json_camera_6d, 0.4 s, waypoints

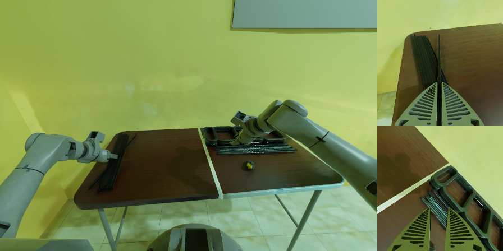R 240 75 797, -14 33 93, 63 -70 34, 38. L -402 172 831, 11 30 95, 99 7 -13, 7. Base. Camera 566, 0 -89 -46
{"right": {"position": [0.240, 0.075, 0.797], "rotation": [-0.762, -0.639, 0.108, 0.632, -0.697, 0.339], "gripper": 0.038}, "left": {"position": [-0.402, 0.172, 0.831], "rotation": [0.104, -0.953, 0.285, 0.989, 0.069, -0.132], "gripper": 0.007}, "base": [0.000, 0.000, 0.000]}

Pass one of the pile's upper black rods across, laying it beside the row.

{"right": {"position": [0.240, 0.075, 0.797], "rotation": [-0.765, -0.635, 0.108, 0.628, -0.699, 0.341], "gripper": 0.040}, "left": {"position": [-0.401, 0.170, 0.828], "rotation": [0.106, -0.952, 0.286, 0.989, 0.070, -0.132], "gripper": 0.000}, "base": [0.000, 0.000, 0.000]}
